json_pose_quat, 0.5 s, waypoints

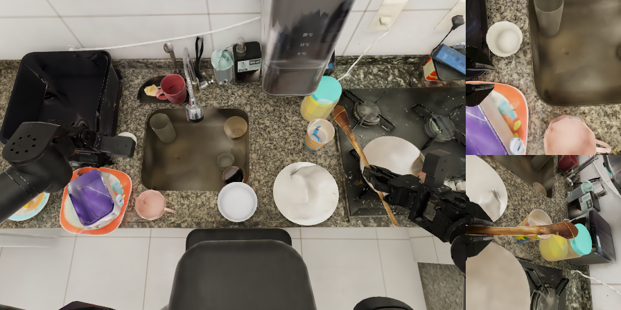R 361 -360 302, 65 43 -62, 31 -90 -29, 11. L 407 387 271, 6 0 -100, -99 10 -6, 17. Camera 150 -1 1048, 33 3 -94, 1 -100 -2
{"right": {"position": [0.361, -0.360, 0.302], "rotation": [0.202, -0.896, -0.087, -0.385], "gripper": 0.011}, "left": {"position": [0.407, 0.387, 0.271], "rotation": [0.022, -0.669, 0.742, -0.023], "gripper": 0.017}}

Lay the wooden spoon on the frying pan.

{"right": {"position": [0.351, -0.455, 0.277], "rotation": [0.174, -0.902, 0.044, -0.393], "gripper": 0.000}, "left": {"position": [0.407, 0.387, 0.270], "rotation": [0.022, -0.669, 0.743, -0.023], "gripper": 0.018}}
